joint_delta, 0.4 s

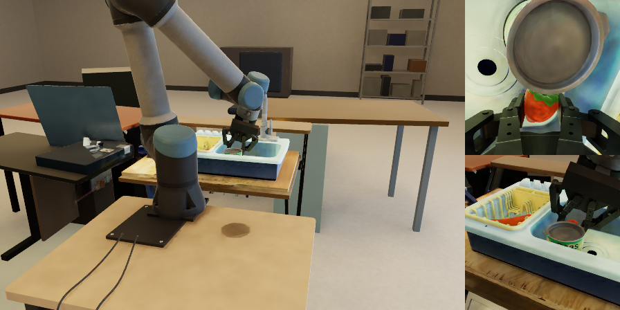R joints -231 -99 143 -124 -71 117, 340 -79 28, 15 32 -94, -22 93 28, 34. Camera -908 -399 456, 92 24 -32, 25 -97 0

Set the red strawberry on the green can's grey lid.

R498490496510498498466
